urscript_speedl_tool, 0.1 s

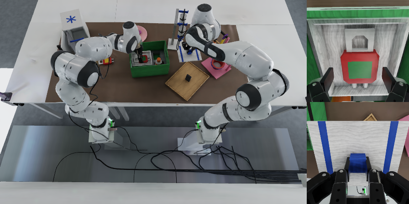R 257 937 731, 0 100 2, 99 0 11, 27. L -79 1088 781, 18 98 3, -11 -1 99, 83. Camera 1193, 1 93 36, 100 -1 0

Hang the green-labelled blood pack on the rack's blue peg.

speedl(in_tool([0.000, 0.000, 0.000, 0.00, 0.00, 0.00]), a=5) # right
rq_move(254) # right
speedl(in_tool([0.000, 0.001, 0.013, 0.00, 0.00, 0.00]), a=5) # left
rq_move(18) # left
